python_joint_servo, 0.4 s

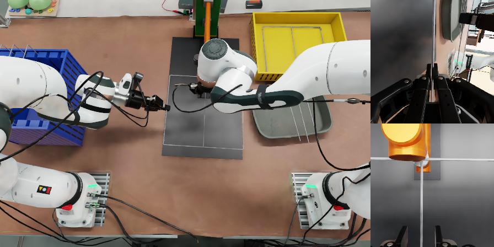R joints 33 20 22 -113 -17 134 68, 385 -27 179, 11 1 -99, -6 -100 -2, 36. L joints -10 5 -20 -149 -99 127 60, 328 138 171, -8 -87 -48, -4 -48 88, 6. Camera -48 32 1041, 33 3 -94, 0 -100 -3
right.servo_j([0.571, 0.345, 0.387, -1.965, -0.288, 2.339, 1.188])
right.gripper.move(0.036)
left.servo_j([-0.172, 0.082, -0.345, -2.606, -1.721, 2.223, 1.046])
left.gripper.move(0.006)

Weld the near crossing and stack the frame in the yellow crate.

right.servo_j([0.525, 0.163, 0.417, -2.092, -0.162, 2.287, 1.100])
right.gripper.move(0.035)
left.gripper.move(0.000)
